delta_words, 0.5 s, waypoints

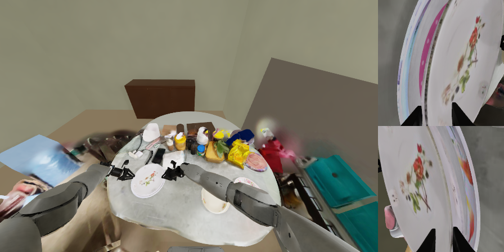R -196 821 370, -81 58 1, 58 81 -1, 14. L -430 818 371, 81 59 0, 59 -81 -1, 25. Base. Camera 880, 0 64 77, 100 0 0

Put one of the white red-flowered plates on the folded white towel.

R left 3 down 6 away 3 tipaway 0 close 7 L right 6 down 3 away 1 tipaway 0 close 12 B500500500
